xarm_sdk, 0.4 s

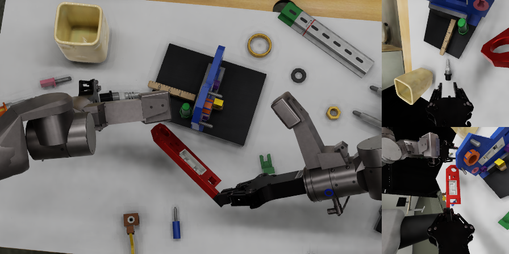R 240 -55 119, -22 86 -45, 46 -32 -83, 12. L 393 188 56, 39 0 -92, -90 -21 -38, 35. Camera 149 -7 1087, 20 2 -98, 10 -99 0
right.set_servo_cartesian([239.8, -54.8, 118.8, -118.6, -19.0, 24.6])
right.set_gripper_position(145)
left.set_servo_cartesian([392.8, 187.8, 55.7, -157.8, -4.7, -78.9])
left.set_gripper_position(426)

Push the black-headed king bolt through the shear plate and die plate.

right.set_servo_cartesian([259.9, -25.9, 127.3, -106.8, -12.0, 8.6])
right.set_gripper_position(0)
left.set_servo_cartesian([392.8, 187.8, 55.8, -157.8, -4.8, -78.9])
left.set_gripper_position(446)
